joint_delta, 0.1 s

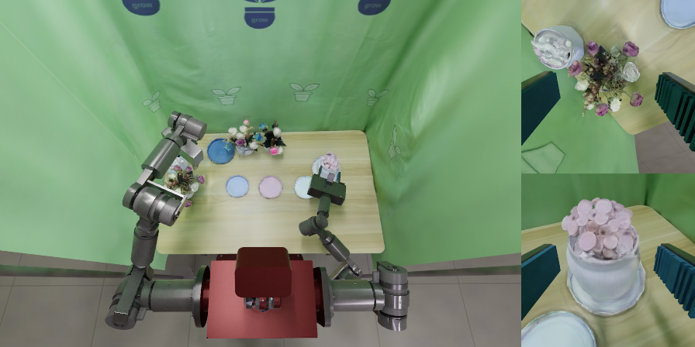R joints 112 -96 47 97 -42 -85 -123, 485 -303 130, 83 -29 -47, -33 -94 -1, 74. L joints -56 109 -104 64 0 79 16, 474 288 278, 2 12 -99, -61 -78 -11, 74. Camera 38 14 1246, 37 -1 -93, 0 -100 1

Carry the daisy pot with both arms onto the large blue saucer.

R500500500500500500500499 L520506514497509483402501
